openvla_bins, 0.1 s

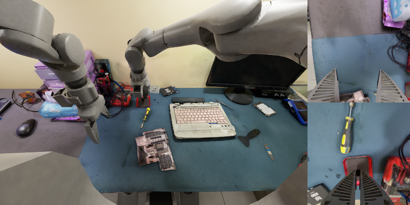R -66 -23 765, 2 52 85, -100 -3 4, 10. L -218 110 529, 1 70 72, 8 -71 70, 114. Base. Head 0 44. Camera 571, -1 -70 -72

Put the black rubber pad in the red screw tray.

128 129 129 128 128 128 12 128 128 128 128 128 128 245 128 128 128 128 128
